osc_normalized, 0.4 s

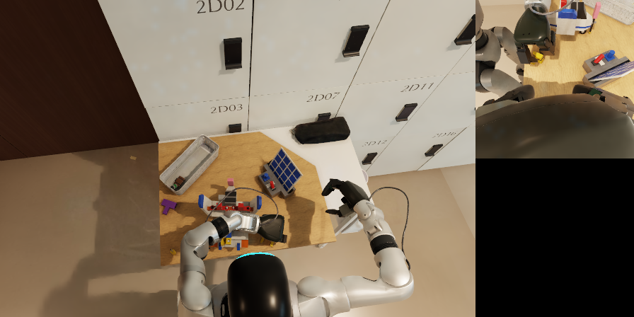R 284 -256 195, 0 76 -65, 100 0 0, 45, tips -31 55 132, -31 108 127, -56 43 54. L 234 -89 42, 16 -7 -98, -44 -90 -1, 25, tips 7 68 130, 3 98 132, 43 42 58. Camera -32 39 1115, 47 -3 -88, -7 -100 0

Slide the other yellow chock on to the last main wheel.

[-0.045, 0.183, -0.139, 0.009, 0.002, 0.317, 0.23, 0.002, 0.014, -0.001, 0.002, -0.009, -0.001, 0.000, 0.000, 0.000, -0.019, 0.017, 0.231, -0.008, 0.008, 0.005, 0.34, 0.000, 0.000, 0.000, 0.000, 0.000, 0.000, 0.000, 0.000, 0.000]
